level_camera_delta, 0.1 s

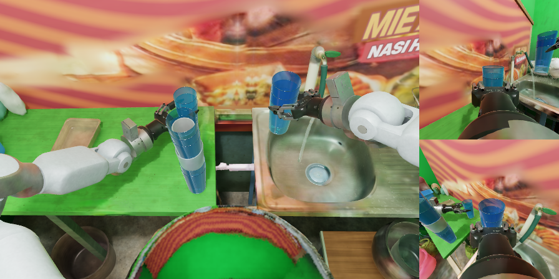R 155 676 598, -47 56 68, 82 1 57, 72. L -113 794 700, 70 9 71, 71 -1 -70, 69. Camera 936, -5 82 58, 100 6 0

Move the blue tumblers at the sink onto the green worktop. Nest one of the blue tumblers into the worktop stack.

R488494505501498500483 L500510502500500500486
